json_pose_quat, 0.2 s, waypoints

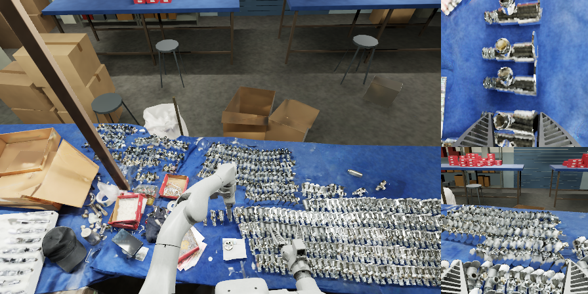R 341 -263 201, 93 -1 -36, -1 -100 0, 119. L 503 -16 57, -17 -1 -99, 99 1 -17, 54. Camera -47 42 1301, 63 -3 -77, -8 -100 -3
{"right": {"position": [0.341, -0.263, 0.201], "rotation": [0.004, 0.826, -0.006, 0.564], "gripper": 0.119}, "left": {"position": [0.503, -0.016, 0.057], "rotation": [0.057, -0.701, -0.708, 0.064], "gripper": 0.054}}

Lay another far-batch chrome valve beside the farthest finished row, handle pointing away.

{"left": {"position": [0.503, -0.013, 0.050], "rotation": [0.060, -0.703, -0.707, 0.061], "gripper": 0.035}}
